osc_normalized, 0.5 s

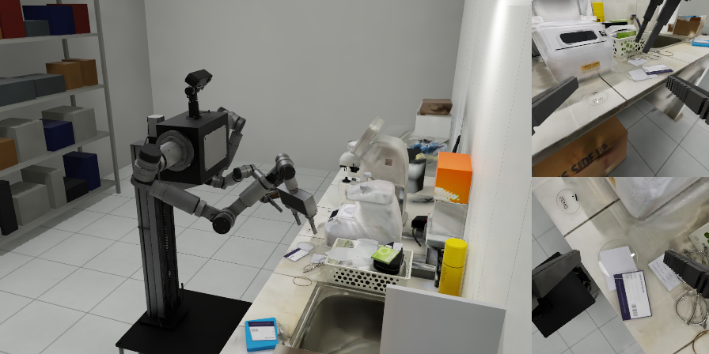R 587 -105 93, 23 30 -93, 81 -59 0, 86. L 478 49 94, 75 -61 -25, -63 -78 1, 92. Base. Head 0 33. Camera 943 -1674 877, -30 89 -34, 95 31 0

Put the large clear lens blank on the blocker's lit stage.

[-0.011, 0.020, -0.205, 0.006, 0.006, 0.000, -0.86, 0.000, 0.000, 0.000, 0.000, 0.000, 0.000, -1.00, 0.000, 0.000, 0.000, 0.000, 0.000]
